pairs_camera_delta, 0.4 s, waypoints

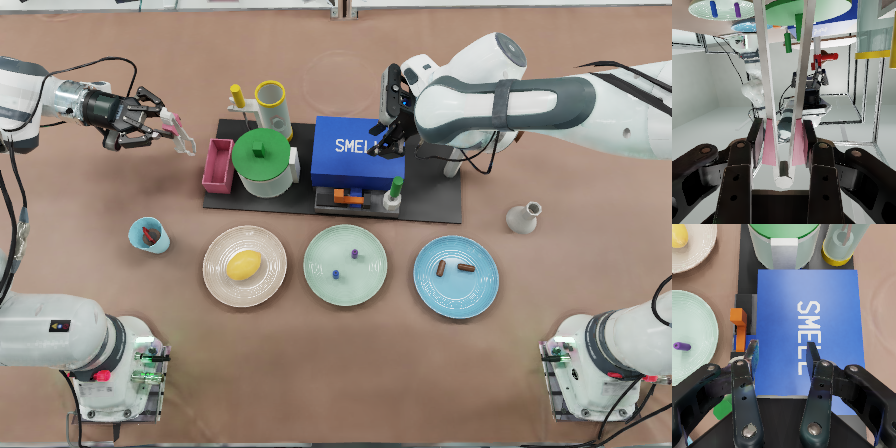R 84 -180 953, -53 26 81, 7 -93 35, 46. L -352 -210 927, 97 24 -1, 24 -94 24, 34. Camera 1034, -1 -34 -94

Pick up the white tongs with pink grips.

R: position x=+0 y=+0 z=+0 rotation rx=+0.0 ry=-0.1 rz=-0.2 grip=+1 | L: position x=+32 y=-10 z=+1 rotation rx=-6.3 ry=+1.5 rz=-10.1 grip=-34
